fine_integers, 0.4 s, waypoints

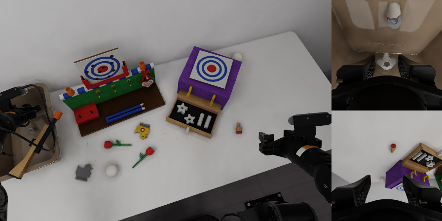R 198 -344 197, 57 -14 -81, 21 98 -2, 64. L 566 397 50, 60 10 -79, -17 99 0, 40. Camera 130 -7 767, 37 -11 -92, -30 -96 0
19829,-34377,19722,2557,25016,-1146,6370,56583,39674,5010,-2135,24734,709,3963

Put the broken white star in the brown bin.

19840,-34309,19646,2519,24992,-1074,6280,56767,39820,3477,-2126,24654,742,2892
